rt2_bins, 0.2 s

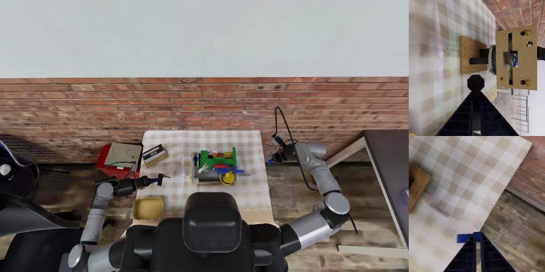R 446 -400 186, 28 29 -91, 56 -83 -9, 8. L 321 236 183, 40 -80 -45, -1 -49 87, 10. Camera 25 -4 1296, 45 0 -89, -1 -100 0

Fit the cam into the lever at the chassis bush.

0 128 128 135 128 128 128 255 133 122 131 120 128 129 248
